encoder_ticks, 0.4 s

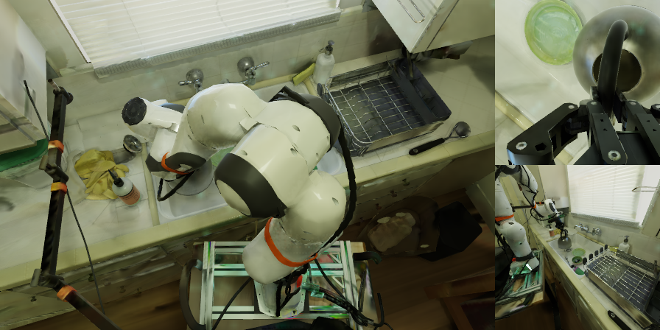R joints 31 1 15 -141 -31 144 17, 373 334 141, 29 -12 -95, -76 57 -31, 19. Camera -174 107 1075, 45 0 -89, 0 -100 0
2404,2055,2224,444,1690,3687,2247,19

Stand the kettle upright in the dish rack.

2402,2049,2225,442,1691,3688,2245,0
